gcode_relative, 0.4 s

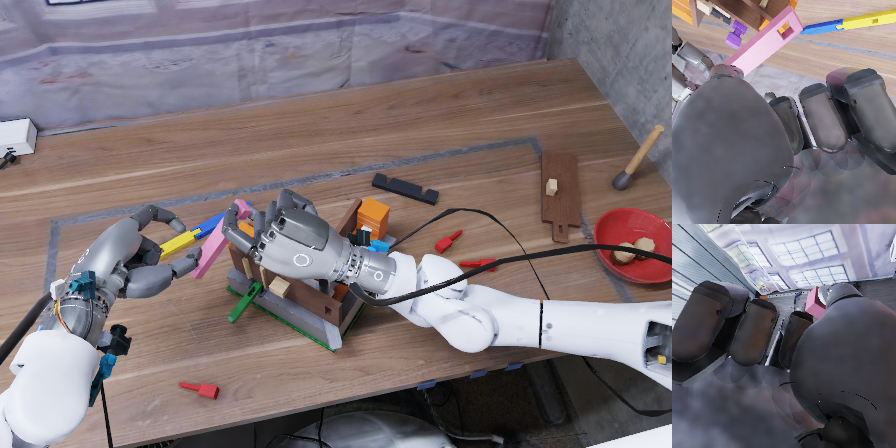R 504 124 277, 88 47 -6, 25 -58 -77, 12, tips -28 -147 244, -28 -168 247, -8 -135 151, 11 -139 143, 32 -146 135. L 468 201 276, 34 -70 -62, 90 43 1, 35, tips -23 145 241, -21 187 241, 0 141 147, 18 144 139, 35 150 128. Camera 48 86 883, 55 -12 -83, -21 -98 0

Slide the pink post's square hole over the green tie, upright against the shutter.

T1 G91 G1 X-9.9 Y8.7 Z-0.5 A-2.5 B-2.4 C3.2 S0.0
T2 G91 G1 X4.1 Y12.4 Z6.3 A0.0 B0.2 C3.4 S37.0
